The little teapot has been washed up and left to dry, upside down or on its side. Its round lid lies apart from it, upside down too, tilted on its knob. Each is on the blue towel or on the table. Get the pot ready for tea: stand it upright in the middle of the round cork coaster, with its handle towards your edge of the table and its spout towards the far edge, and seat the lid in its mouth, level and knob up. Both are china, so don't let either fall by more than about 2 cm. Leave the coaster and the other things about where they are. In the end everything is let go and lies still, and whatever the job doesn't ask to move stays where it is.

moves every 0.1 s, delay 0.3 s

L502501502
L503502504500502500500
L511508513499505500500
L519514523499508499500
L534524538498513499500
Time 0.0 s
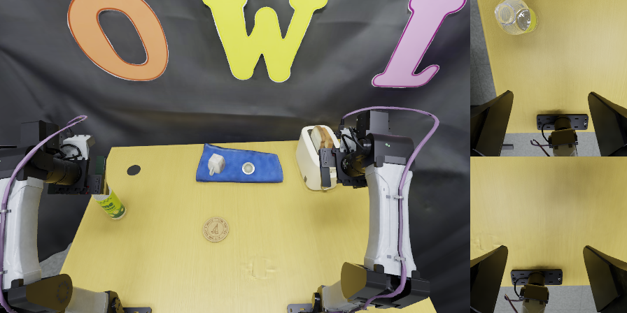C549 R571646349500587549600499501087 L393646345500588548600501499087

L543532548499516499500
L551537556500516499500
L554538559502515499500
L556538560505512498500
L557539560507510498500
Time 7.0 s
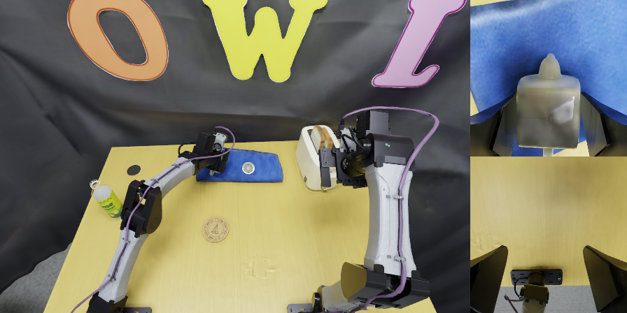C549 R571646349500587549600499501087 L475712423532568566590501456067

L502474499499500497490
R499500500500500500460 L507465496500498492490
R498500500501500501460 L511458492500496487490
R489500498503503503466 L518453483500493479490
R479499496506505506490 L523444477500490472490
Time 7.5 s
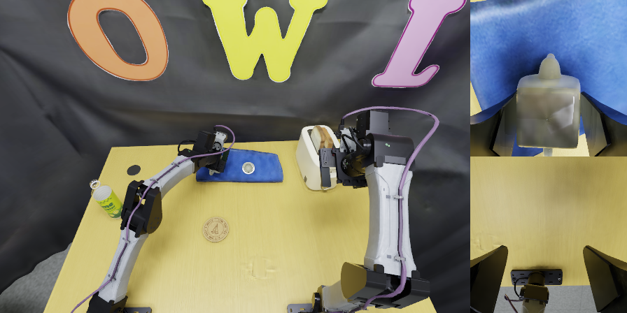C549 R571646349500587549600499501072 L475710422531570564590499457067

R460496492511508512494 L531433470501487464490
R448492490517511516500 L540427468503486457490
R433492489521514524500 L544425465505486452490
R424494491523516530500 L544421466507486449490
R419496494522517537500 L540416466508487447490
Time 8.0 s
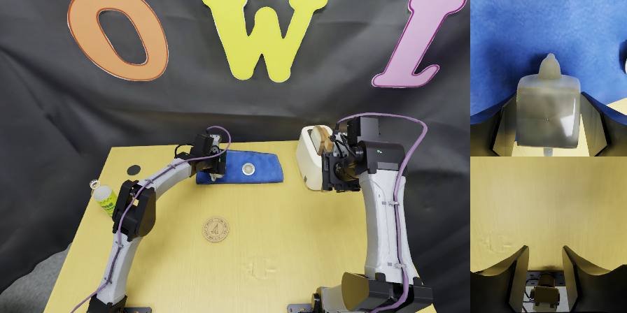C549 R558649345494584553599510497038 L479708408538569562593470477067

R418496498520518541500 L538411466509487445490
R419493500517517545500 L533407462509489443490
R419490500516516548500 L530404458508491442490
R424486496513514550500 L524402453508494442490
R429482492511513552500 L520399450507496442490
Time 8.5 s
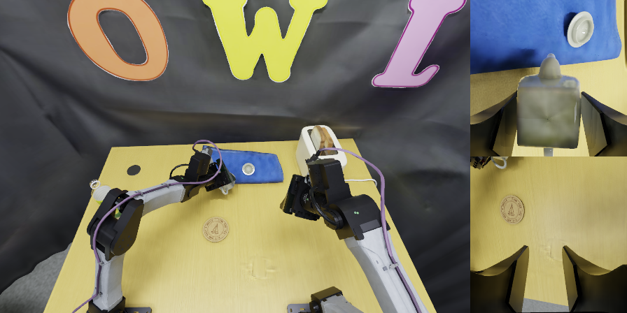C549 R524657335468567567587548493038 L490701388553551568570428499067

R442476492508511549500 L512398445507498441490
R453473491506509546500 L506397441506499441490
R468469496505508538500 L498400442505501443490
R478469497504507532500 L492402444505502446490
R488469502504506523500 L487408455506502452490
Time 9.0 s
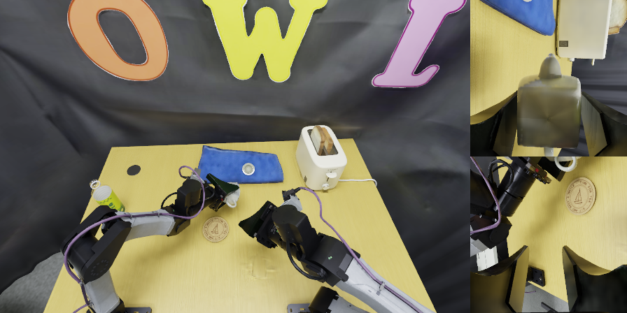C549 R501664326447546571559580492038 L495689367566526570528404509067

R494472504504505517500 L485415461506501458490
R498476505504504512500 L486426473508501466490
R500481503503503509500 L488436481508500474490
R500485501503502507500 L489445488509500480490
R500486501503501506500 L490452490509499484490
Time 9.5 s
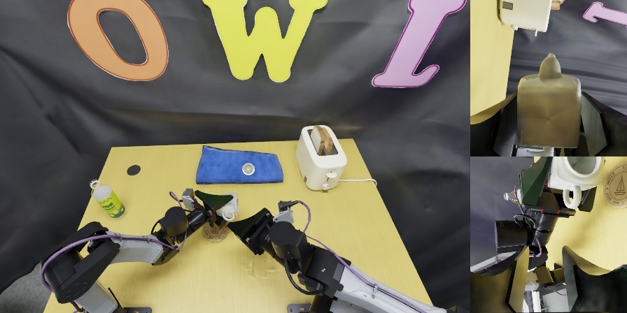C549 R495660325442533574540591490038 L495674350573501568486402516067

R500486501503501506500 L491456490510499487490
R500487501503501505500 L492459491510500488490
R500487501503501505500 L492460491510500489490
R500487501503501505500 L492460491510500489490
R500487501503501505500 L492462491509500490490
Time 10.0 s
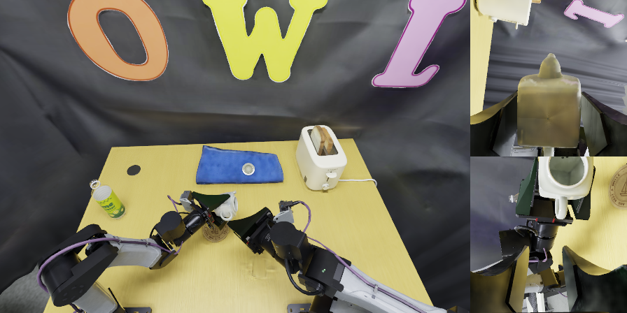C549 R495659325442532575538592490038 L494670350572496569478404517067

R500487501503501505500 L492462491509500490490
R500489501502501505500 L492462491509500490490
R500492500501501503500 L492462491509500490490
R500496500 L492462491509500490490
L492462491509500490490
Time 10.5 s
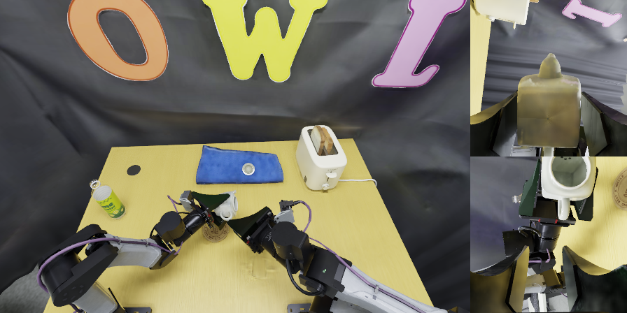C549 R495657326441529576535593492038 L494670349572495569478404516067

L493465492509500491490
L495473495508500493490
L498485497505500496490
L499494498
L499496498
